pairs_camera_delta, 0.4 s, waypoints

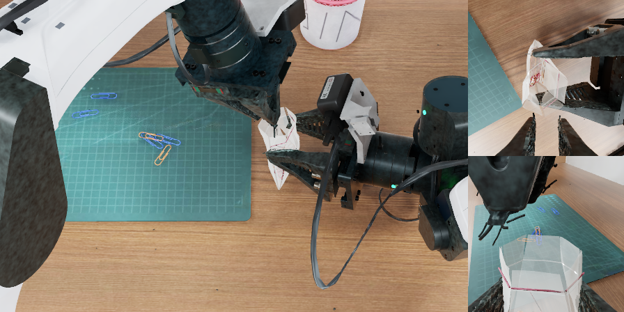R 58 -17 752, -91 -20 36, 36 -80 48, 48. L 31 -47 696, 36 55 76, 85 14 -50, 17. Camera 715, -3 -50 -87

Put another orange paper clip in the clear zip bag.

R: position x=+0 y=+0 z=+0 rotation rx=+0.0 ry=+0.1 rz=+0.1 grip=-5 | L: position x=-118 y=+13 z=+54 rotation rx=+5.7 ry=-7.4 rz=+10.2 grip=+5
